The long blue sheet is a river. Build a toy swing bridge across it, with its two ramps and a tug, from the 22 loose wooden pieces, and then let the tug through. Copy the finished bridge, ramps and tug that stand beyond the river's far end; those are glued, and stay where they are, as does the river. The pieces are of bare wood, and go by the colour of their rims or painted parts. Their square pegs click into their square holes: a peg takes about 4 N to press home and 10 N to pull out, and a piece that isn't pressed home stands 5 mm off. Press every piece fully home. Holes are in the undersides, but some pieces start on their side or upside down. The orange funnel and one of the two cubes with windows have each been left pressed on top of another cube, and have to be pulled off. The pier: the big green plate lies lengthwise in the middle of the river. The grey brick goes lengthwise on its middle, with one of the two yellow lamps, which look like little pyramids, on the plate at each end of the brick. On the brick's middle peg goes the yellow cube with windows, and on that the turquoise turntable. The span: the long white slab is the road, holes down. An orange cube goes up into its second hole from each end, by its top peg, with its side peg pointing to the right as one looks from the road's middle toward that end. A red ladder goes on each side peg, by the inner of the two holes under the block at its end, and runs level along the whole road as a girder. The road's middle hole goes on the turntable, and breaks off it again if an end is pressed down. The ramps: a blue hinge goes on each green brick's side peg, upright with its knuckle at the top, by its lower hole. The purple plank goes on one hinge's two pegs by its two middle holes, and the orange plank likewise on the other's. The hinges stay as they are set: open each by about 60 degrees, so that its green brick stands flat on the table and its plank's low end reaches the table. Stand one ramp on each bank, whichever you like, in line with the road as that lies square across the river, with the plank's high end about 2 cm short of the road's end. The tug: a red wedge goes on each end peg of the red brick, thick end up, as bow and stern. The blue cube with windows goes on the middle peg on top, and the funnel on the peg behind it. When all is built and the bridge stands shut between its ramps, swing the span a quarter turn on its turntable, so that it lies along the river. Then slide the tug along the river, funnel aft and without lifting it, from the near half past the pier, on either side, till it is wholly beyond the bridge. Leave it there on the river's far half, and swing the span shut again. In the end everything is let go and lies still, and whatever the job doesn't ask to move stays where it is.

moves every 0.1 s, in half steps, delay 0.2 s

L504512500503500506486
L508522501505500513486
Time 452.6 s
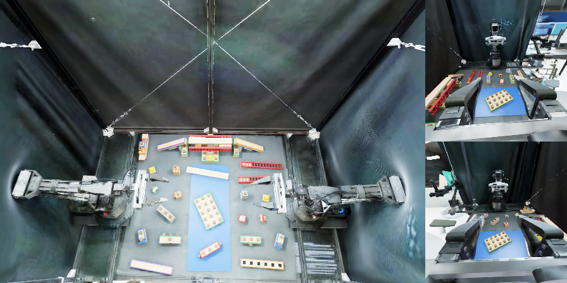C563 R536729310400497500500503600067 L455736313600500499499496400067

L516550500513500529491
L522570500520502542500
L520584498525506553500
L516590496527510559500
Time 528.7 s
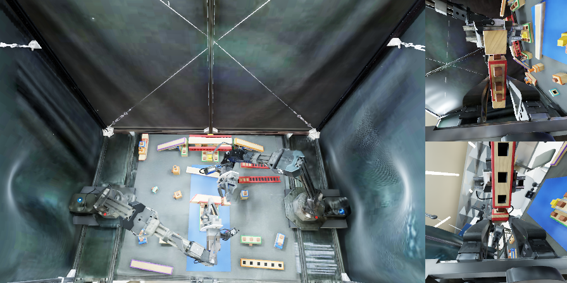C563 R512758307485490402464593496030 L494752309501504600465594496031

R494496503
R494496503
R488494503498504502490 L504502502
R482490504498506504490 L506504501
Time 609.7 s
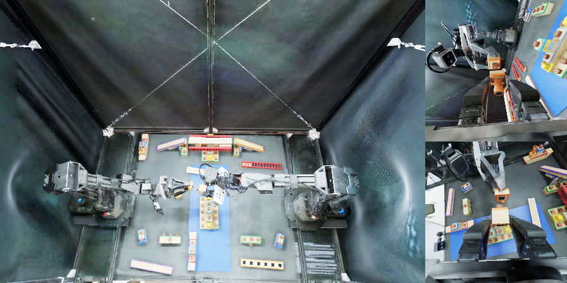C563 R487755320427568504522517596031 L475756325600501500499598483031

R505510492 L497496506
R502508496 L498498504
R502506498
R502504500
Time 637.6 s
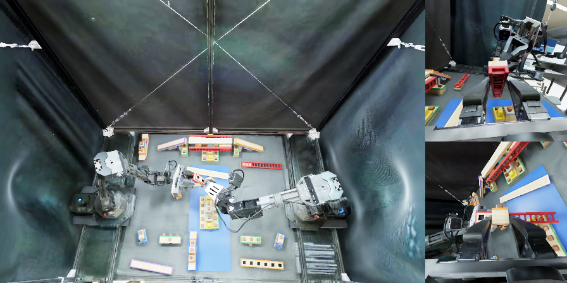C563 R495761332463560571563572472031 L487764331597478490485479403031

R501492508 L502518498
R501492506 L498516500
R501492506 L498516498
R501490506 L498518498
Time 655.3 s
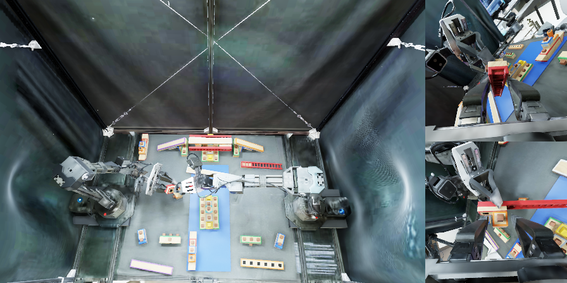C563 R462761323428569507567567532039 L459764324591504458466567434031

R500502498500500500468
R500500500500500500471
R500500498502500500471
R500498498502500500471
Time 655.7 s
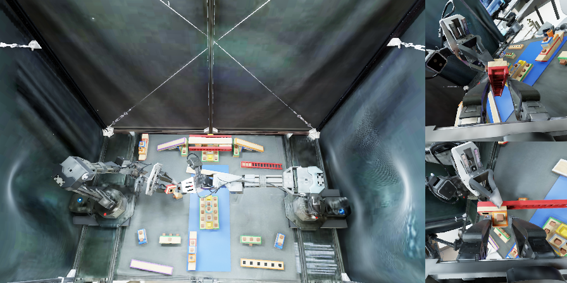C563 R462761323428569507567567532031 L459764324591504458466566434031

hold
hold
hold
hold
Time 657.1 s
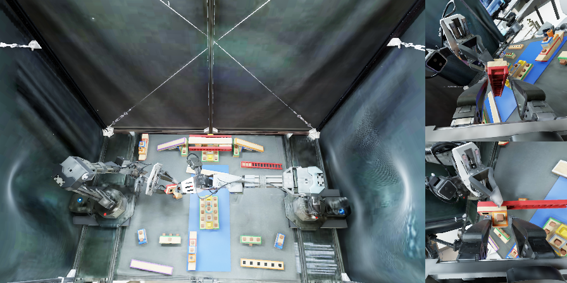C563 R462760323428569508567567532031 L459764324591504458466567434045

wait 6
L485498507
L473498511
R506494497502494500490 L459498528502494500500
R513488493506490499490 L452500536504492502500
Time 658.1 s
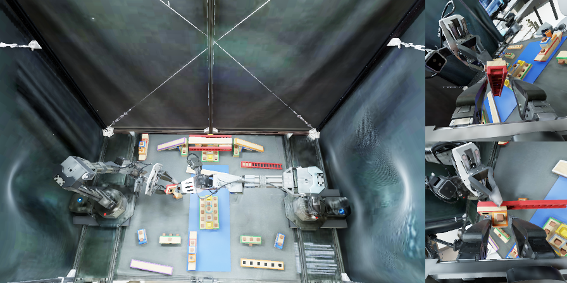C563 R462761323428569508567567532031 L457765325590505457466567434045

R526480484512482499490 L474502542506486505500
R534470477516474500490 L498504542507482509500
R540474464522464500490 L522506546511476513500
R541480454526456500490 L535506560513470515500
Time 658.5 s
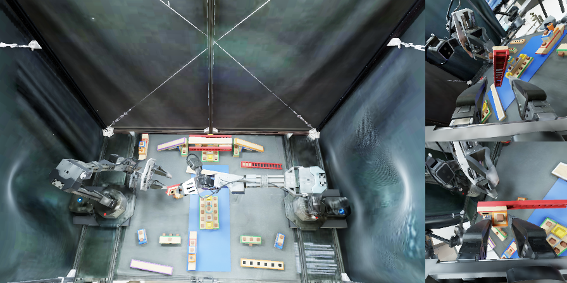C563 R466758320428569505563562546031 L453765334594509467469568433045

R524504440528452503490 L538502568516464518500
R506526434530450505490 L535498572516460520500
R478554436529450507490 L528494567514460517500
R456576440533450507490 L522492560512462517500
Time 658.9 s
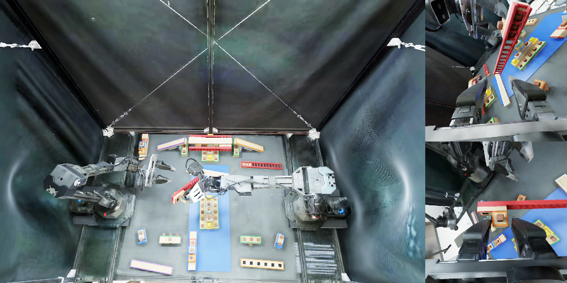C563 R469757312427568497546553571031 L457767343597522485474570433045

R432596453533454507490 L517492552513468513500
R415592462535454509490 L516494544511476511500
R404578475535456511490 L517498534509486507500
R399570482535456511490 L517502528510494505500
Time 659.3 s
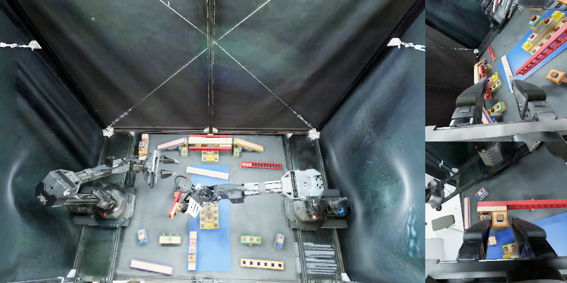C563 R459772303427567489518535592031 L459768352595532505480572433045

R404560491533458513490 L520506522510500503500
R412556496531460513490 L520512518510502503500
R428546497525466510490 L521508512508504501500
R439540504521470510490 L519506510506504501500
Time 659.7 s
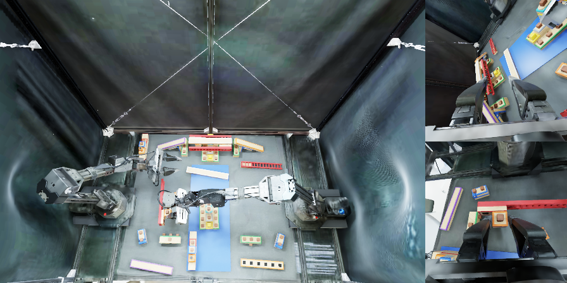C563 R441787300427566482485511598031 L462770356593535509478574437045

R459542510513482507490 L514500505
R471546513507490507490 L510496503
R483536510502496504490 L508492503
R489524511 L508492501
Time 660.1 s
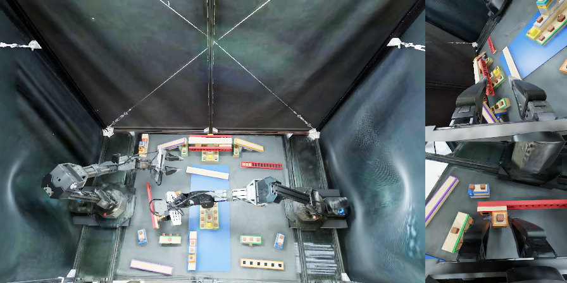C563 R436796299428566478472501596031 L463772357593536508476574438045

R491502509 L508492501
R493492509498504504490 L508492501
R493488511 L506492503
R495488510 L504496500
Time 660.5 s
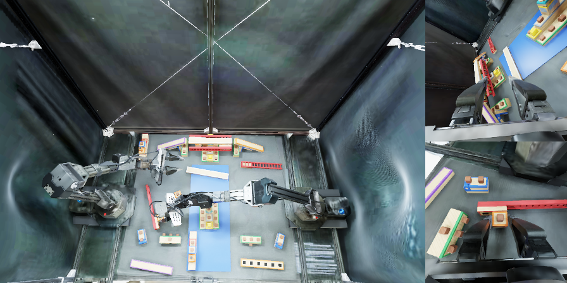C563 R435800299428565478471501596031 L464771357593536508477575438045

R495486510
R495488510
R495490510
R495488506
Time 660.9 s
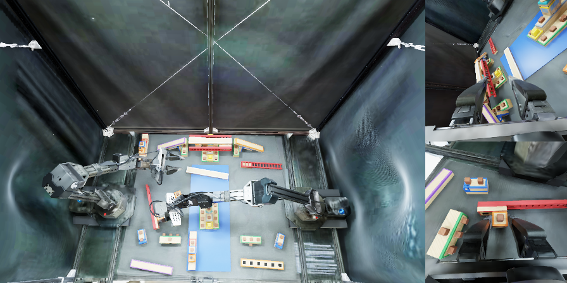C563 R435800300427565478472501596031 L464771357593535508477575439045

R496490502
R496490502
R498494502
R500494498
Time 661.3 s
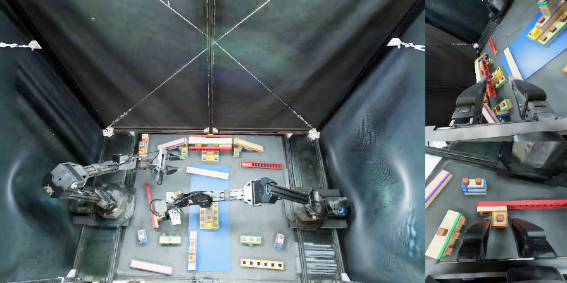C563 R434799301427565478473501596031 L464771357593535508477575439045

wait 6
R502504502
R502512500
R502520502
R504526500
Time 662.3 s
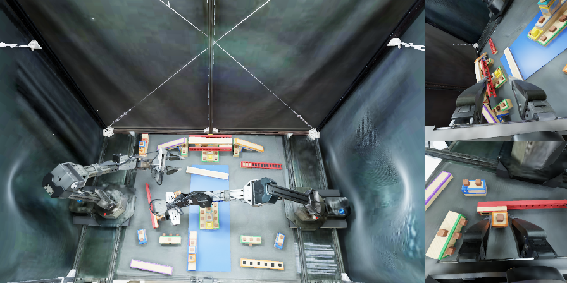C563 R434799301426564478473501596031 L464771357593535508477575439045

R506528503
R508532501501500494490
R510532499501500492490
R510530503501500494490
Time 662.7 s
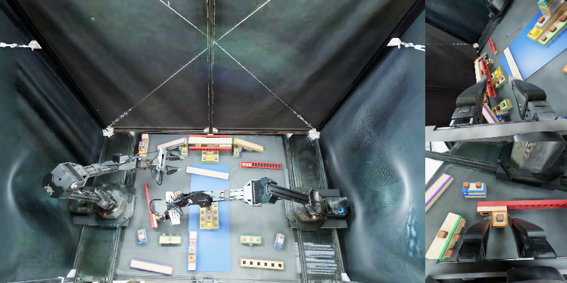C563 R433798301425562478472500596031 L464771357593535508477575439045

R508528499
R508530499
R508528503
R506520499
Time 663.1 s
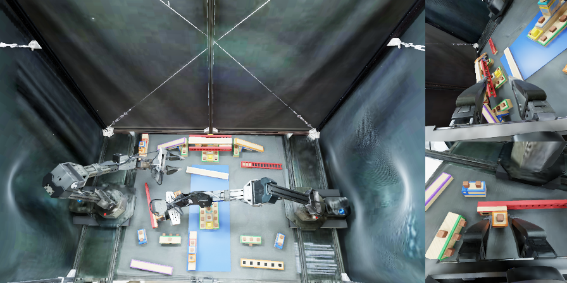C563 R434799301426563478472500596031 L464771357593535508477575439045

R502512500
R502504502
hold
hold
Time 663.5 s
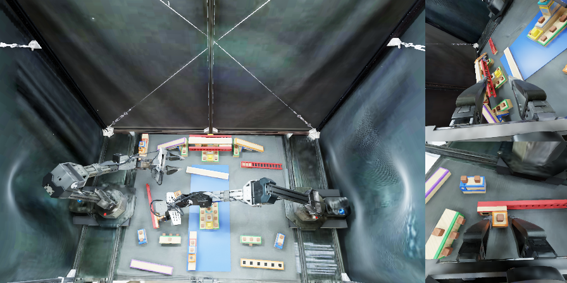C563 R434802301427564478472501596031 L464771357593535508477575439045

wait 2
R498498500500500500524
R498496500500500500524
R498496500500500500520
hold
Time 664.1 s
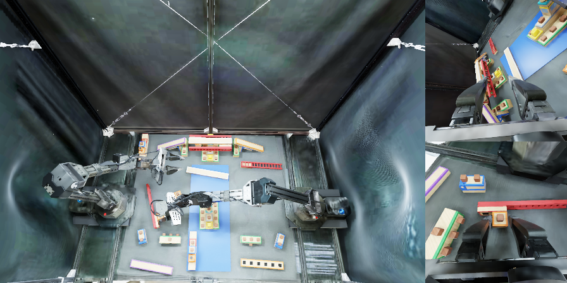C563 R435802301427565479472500596050 L464771357593535508477575439045

hold
R498494502
hold
R498496500
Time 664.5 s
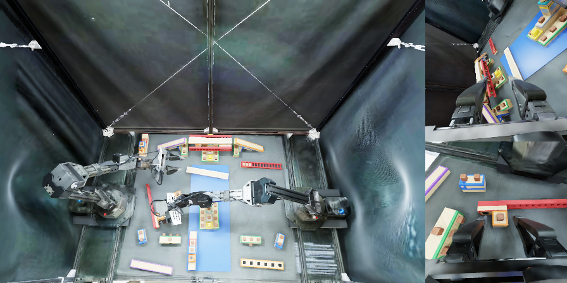C563 R435802301427565478472501596053 L464771357593536508477576439046

hold
L497498508508498503508
L499492514516498504508
R511484507 L497480532531492507505
R523468508 L496472544543486512500
R550442525 L487464551552482519500
R568422541 L481460550556480523500
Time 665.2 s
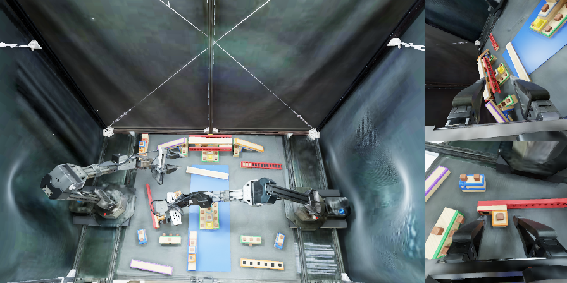C563 R437801302428565478472501596053 L463768363590539521474585455052

R582414568504504498500 L469458547555480531500
R590418589505506494500 L460458540551480535500
R600426592505506490500 L450464523546486545500
R608438591507504489500 L443472509537490550500
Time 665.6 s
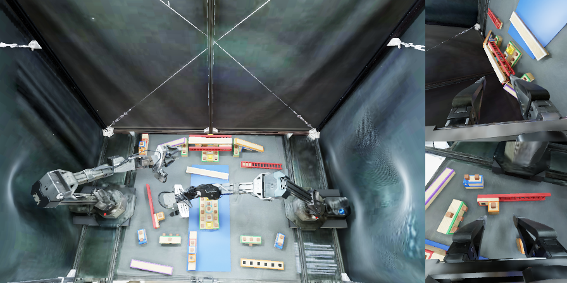C563 R448788311427566481474500597053 L458762370580544541461590481052

R619446580507504487500 L445484489529502557500
R622450572507504487500 L450498475518508560500
R630458565505504484500 L462514460506516559500
R635466559505504484500 L473518449502526558500
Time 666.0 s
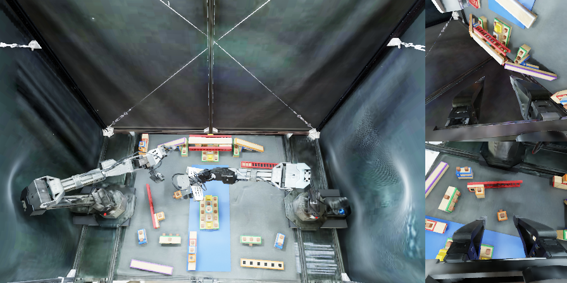C563 R466776327431571486478497597053 L449758369562558552432573500052

R644478552504506482500 L483524446498532558500
R646486546504506482500 L491528445497536556500
R651502542502508480500 L501530444493542554500
R653510541502510480500 L505532444491544551500
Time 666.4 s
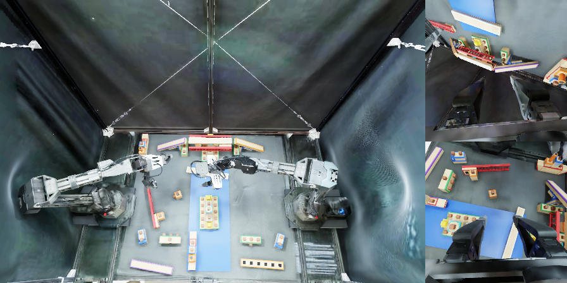C563 R489768338436576491481495598053 L446762360547577542412545517052

R653528543502510476500 L511534447489546549500
R650540544502512474500 L517534447489548547500
R644560550501512470500 L523540446489550547500
R642572554497514468500 L527542448488550545500
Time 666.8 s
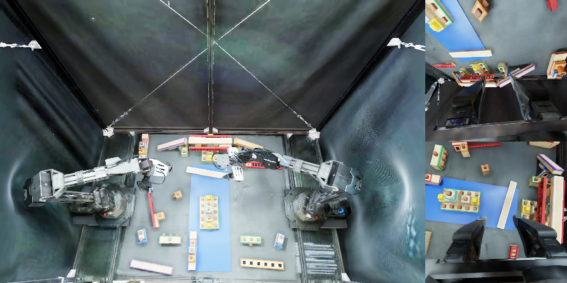C563 R517768349445583499490494599053 L449768350529593524412516545052

R631586559495514465500 L531546449486552545500
R624592564493514465500 L531548451484552543500
R615594559489514465500 L529550449482552540500
R612592551487512467500 L525550448482554538500
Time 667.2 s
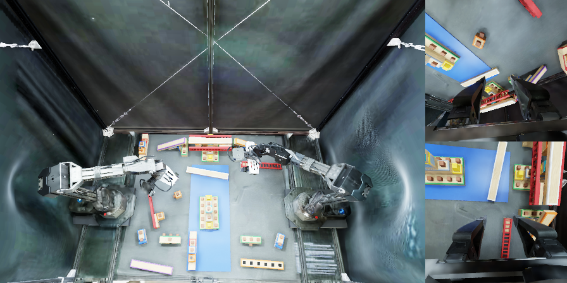C563 R538778362460591505499495600053 L455777341509599509430500571052

R582592530489508473500 L521550448480552536500
R555592511490504481500 L517546447479548532500
R524576496491500487500 L508550459484536525500
R513562487493500491500 L501556468488526519500
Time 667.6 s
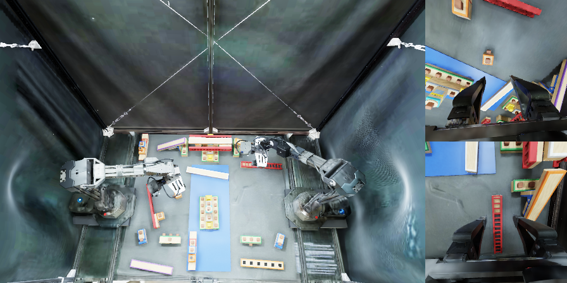C563 R550789369471596504505497600053 L459785332492600498453498588052

R509544485493498493500 L496546482493514511500
R508532483492498495500 L495532491498506504500
R510528481492498495500 L494516497
R510524483494498495500 L490510497
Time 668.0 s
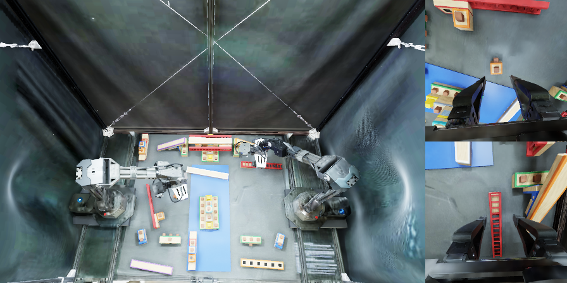C563 R550794370472596503506498600053 L460793329485599494462500592052

R510524483494496495500 L486506499
R508522483494498495500 L486504499
R507518485494498495500 L486504497
R503512490 L486504497
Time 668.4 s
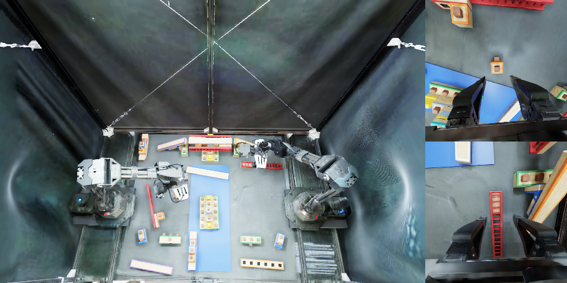C563 R551796369473596502505499600053 L461794329485599494462500592052

R501506494 L490500499
R500504496 L492500499
hold
hold
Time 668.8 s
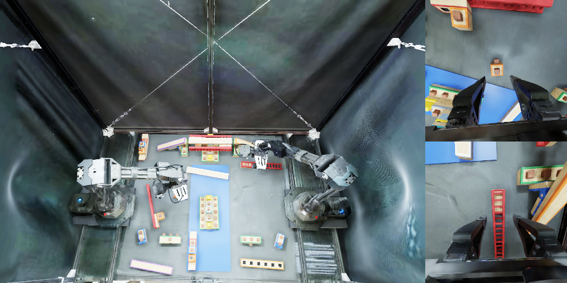C563 R551797368474597501505500600053 L459795328483598494462500593052

hold
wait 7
R498510500 L498514500
R494524501 L496528500
R488538501 L492550497498502502500
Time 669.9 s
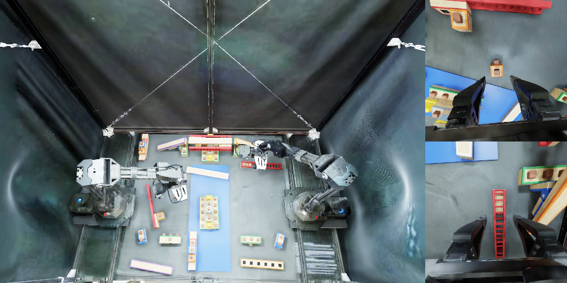C563 R551797368474597501505501600053 L459795328484598494463499593052

R486548501 L490566495
R488540499 L490560497
R490530501 L492546497
R496516502 L494528497
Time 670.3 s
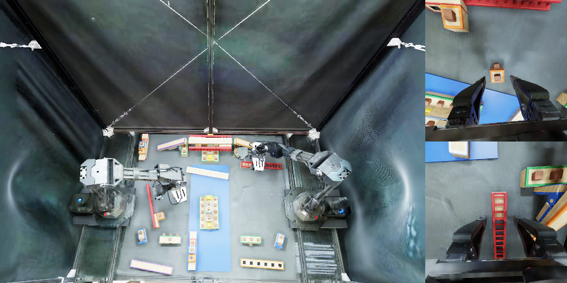C563 R549804368474597501504501600053 L458802328484599494464500593052

R498506498 L496516500
L496510500
L498508498
L498510498
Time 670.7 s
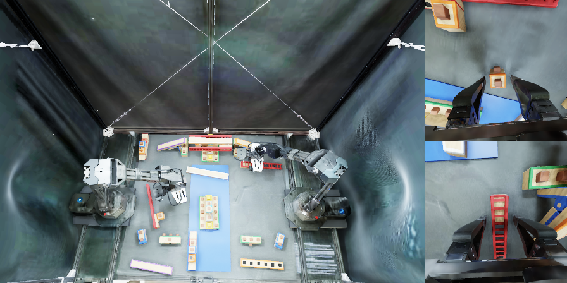C563 R548806368474597501505501600053 L458805328484599494464500593052

L498508500
L498506500
L500504500
hold
hold
